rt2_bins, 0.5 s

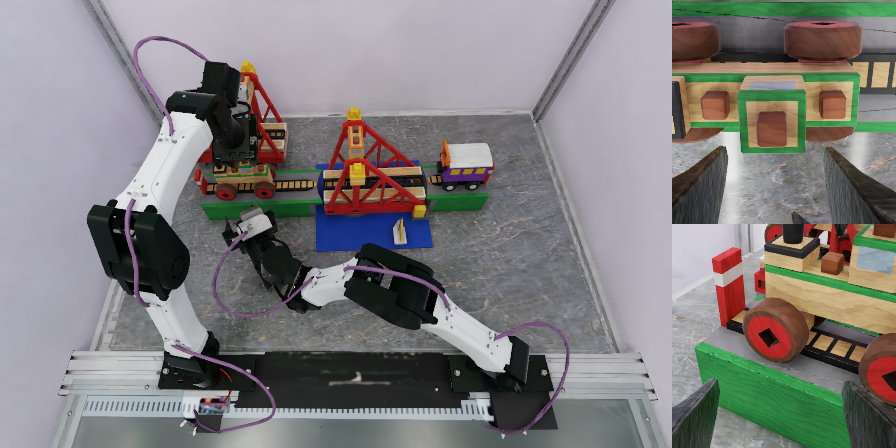R 319 249 135, 84 51 20, 52 -85 -4, 60. L 427 243 191, 48 2 -88, 3 -100 -1, 45. Camera -110 4 850, 49 3 -87, 1 -100 -3

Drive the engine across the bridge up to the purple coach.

0 128 128 128 128 128 128 77 131 127 117 128 128 128 117
